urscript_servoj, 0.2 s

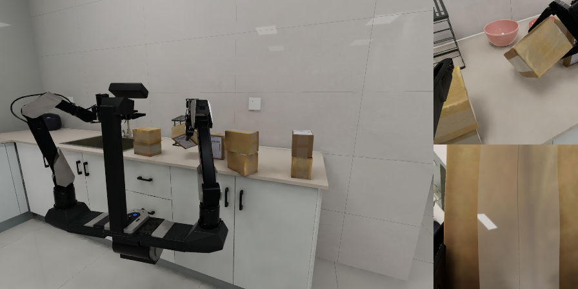R joints 27 125 -123 42 8 96, 465 -86 150, 57 44 -69, -68 -21 -70, 78. L joints -35 75 -46 -33 -1 8, 304 122 281, 79 -61 2, -60 -79 -10, 106. Camera -737 -523 371, 95 20 -22, 21 -98 0
servoj([0.4657, 2.1792, -2.1484, 0.7396, 0.1479, 1.6794]) # right
rq_move(66) # right
servoj([-0.6143, 1.3165, -0.7977, -0.5699, -0.0193, 0.1375]) # left
rq_move(0) # left

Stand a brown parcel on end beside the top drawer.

servoj([0.4553, 2.1554, -2.1435, 0.7239, 0.1802, 1.7602]) # right
rq_move(106) # right
servoj([-0.7082, 1.4214, -0.7539, -0.7531, 0.0900, 0.1832]) # left
